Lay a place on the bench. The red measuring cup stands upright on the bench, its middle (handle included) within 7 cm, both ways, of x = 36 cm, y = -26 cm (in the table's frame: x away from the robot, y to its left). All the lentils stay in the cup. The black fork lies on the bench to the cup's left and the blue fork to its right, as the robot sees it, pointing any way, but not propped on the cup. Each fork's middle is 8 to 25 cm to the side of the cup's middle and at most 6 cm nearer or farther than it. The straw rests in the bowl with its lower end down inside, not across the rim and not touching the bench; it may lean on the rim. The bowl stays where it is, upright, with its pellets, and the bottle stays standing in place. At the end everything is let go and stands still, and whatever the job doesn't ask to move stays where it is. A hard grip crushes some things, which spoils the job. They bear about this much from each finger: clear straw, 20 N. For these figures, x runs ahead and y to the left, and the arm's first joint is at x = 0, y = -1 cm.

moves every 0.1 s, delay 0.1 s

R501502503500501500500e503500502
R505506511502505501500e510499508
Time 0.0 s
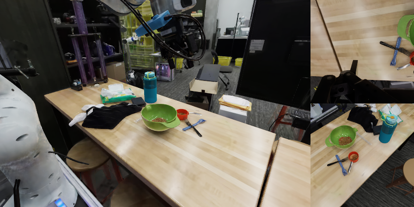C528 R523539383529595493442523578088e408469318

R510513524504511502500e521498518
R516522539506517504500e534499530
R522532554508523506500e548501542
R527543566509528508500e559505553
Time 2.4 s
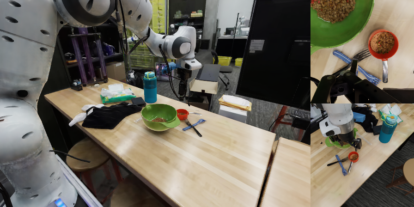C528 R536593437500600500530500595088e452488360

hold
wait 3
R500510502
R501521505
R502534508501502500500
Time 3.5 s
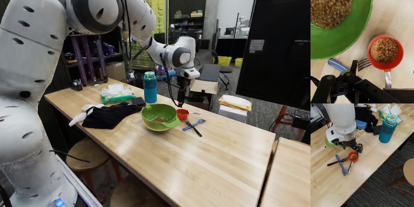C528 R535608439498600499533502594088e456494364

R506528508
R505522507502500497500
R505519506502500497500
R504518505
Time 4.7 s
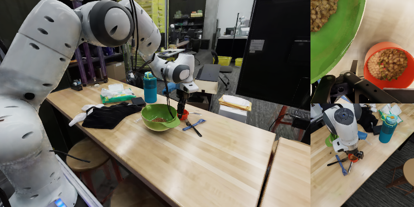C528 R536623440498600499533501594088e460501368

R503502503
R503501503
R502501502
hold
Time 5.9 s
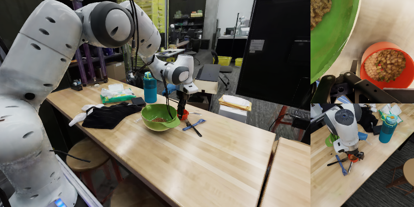C528 R537624441500600501533499594088e460502369

R499498499
R499498500
R499498499
R499498499
R499498499499500500460
R499498499499500500460
R499499499499500500460
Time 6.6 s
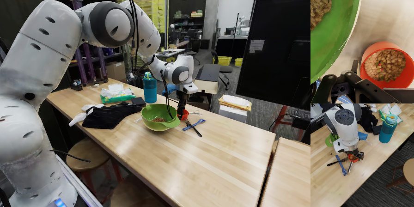C528 R537624442500600500533499594076e460501369

R499499499499500501460
R499501498499500501460
R500500498500500501460
R500500499500500501460
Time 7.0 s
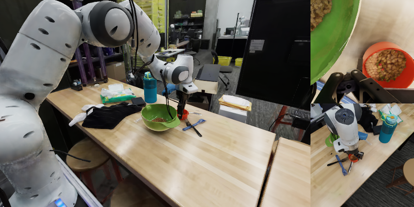C528 R536624442500600500533499594073e460501369

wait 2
R502489498
R504479498
R509469487
R514463476
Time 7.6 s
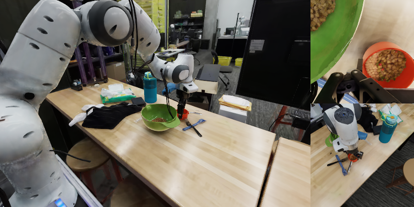C528 R537621440500600500534501594073e459499367

R515468465
R513476457
R508485453501499500490
R505491453
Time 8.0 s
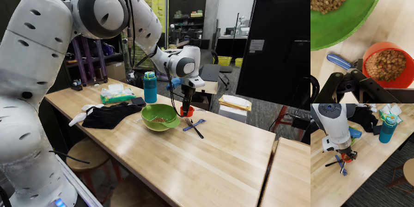C528 R542612429500600499536501593073e458494362

R503494455
R503495457
R502495458503498499490
R502496458503499499490
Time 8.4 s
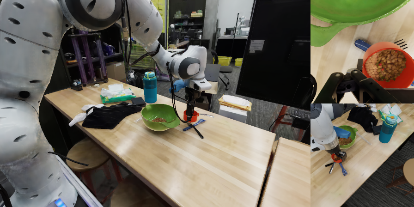C528 R544611413499600497536503593073e457490356

R500496458503499499490
R498496458504499498490
R495496458504498498490
R492496458504498498490
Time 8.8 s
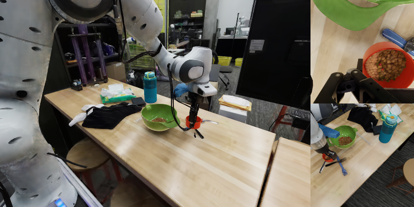C528 R543611399498600497537504593073e454485350

R487495459504498498490
R483494461504499498490
R478494464503499497490
R475494465503499497490
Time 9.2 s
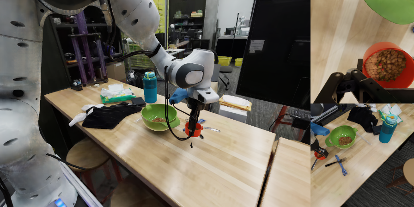C528 R539611386497600497538504592073e450481344

R471494467503498497490
R470494468503498497490
R469494469503498497490
R468495470503498496490
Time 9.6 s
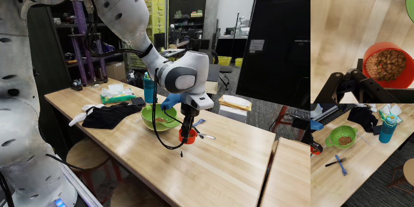C528 R529612375496600498539504592073e443476339

R467496471503498496490
R467498472503498496490
R468501472502498496490
R471503474502498495490
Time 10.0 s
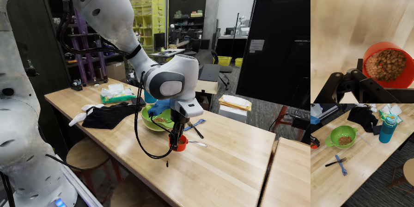C528 R517613367496600499540503592073e436472334

R481501481502498495490
R488505486502498495490
R495507490502498495490
R499510491501497496490
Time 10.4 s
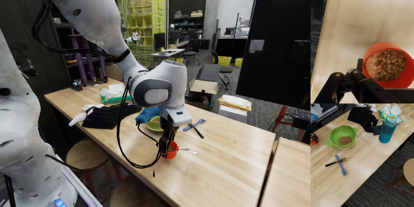C528 R509617361496600499540502591073e431471331

R502510492501497496490
R506506495501497496490
R510506497501498496490
R512506499501498496490
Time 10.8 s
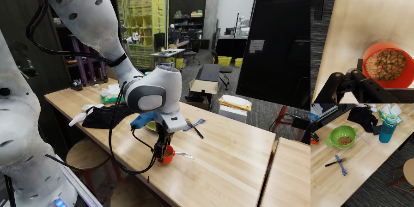C528 R506619360497600499540502592073e431471331

R514508500501498496490
R514510500501498496490
R514511500501498497490
R514511500501498497490
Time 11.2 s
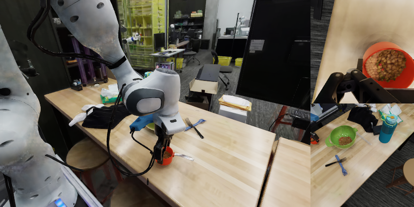C528 R505622359497600499540502592073e433471331

R514507501501498497490
R515504501501498497490
R515502502502498497490
R515500502502498497490
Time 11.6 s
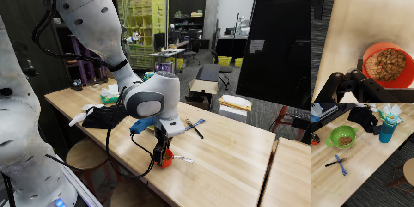C528 R505624359497600499540502592073e434472332

R515500502502498497490
R515500502501498497490
R513500502501499497490
R510501502
